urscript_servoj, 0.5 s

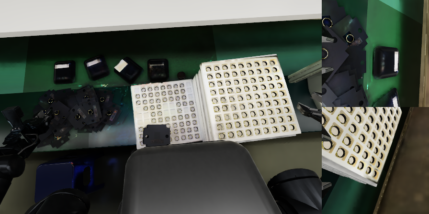R joints 29 -23 -60 -117 -3 30 83, 266 -534 269, 72 38 -58, 49 -87 4, 64. L joints 57 59 27 -102 63 16 -1, 321 556 104, 71 4 -70, 5 -100 0, 40. Camera 155 25 870, 20 -1 -98, -7 -100 0
servoj([0.5070, -0.3948, -1.0543, -2.0340, -0.0454, 0.5292, 1.4465]) # right
rq_move(102) # right
servoj([0.9888, 1.0218, 0.4773, -1.7744, 1.1080, 0.2870, -0.0175]) # left
rq_move(160) # left

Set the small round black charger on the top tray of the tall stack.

servoj([0.5111, -0.3974, -1.0539, -2.0345, -0.0514, 0.5296, 1.4416]) # right
rq_move(103) # right
servoj([1.0480, 1.0014, 0.5472, -1.8126, 1.1131, 0.3054, -0.0277]) # left
rq_move(159) # left
